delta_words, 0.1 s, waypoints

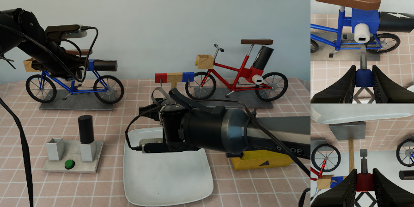R 23 390 367, -7 62 78, -100 -5 -6, 24. L -246 355 468, 7 88 47, 100 -6 -4, 24. Camera 541, -2 72 70, 100 2 0

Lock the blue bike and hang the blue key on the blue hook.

R left 15 down 11 away 25 tipaway 1 ccw 4 tipright 3 close 24 L right 1 tipaway 0 close 24
